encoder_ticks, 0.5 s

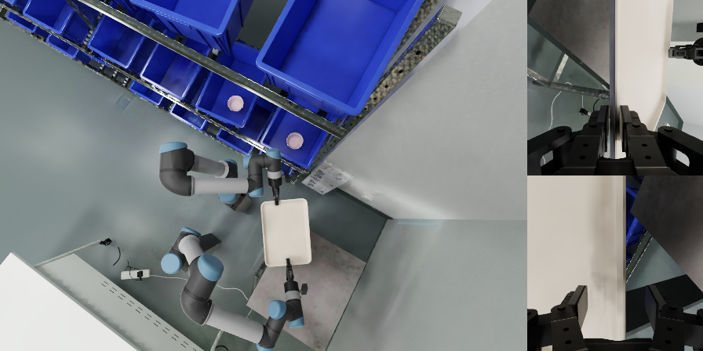R joints -170 -56 74 -70 -46 -48, 522 147 199, -55 61 -57, 38 -43 -82, 47. L joints -139 -116 138 -114 -147 -3, 261 380 271, 57 -61 -55, 36 -41 84, 10. Camera 256 268 1509, -11 15 -98, 79 61 0
112,1405,2887,1254,1524,1505,47,466,723,3618,746,377,2018,10

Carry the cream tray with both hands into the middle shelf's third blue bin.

77,1424,2799,1348,1502,1468,46,700,689,3564,998,378,2211,0
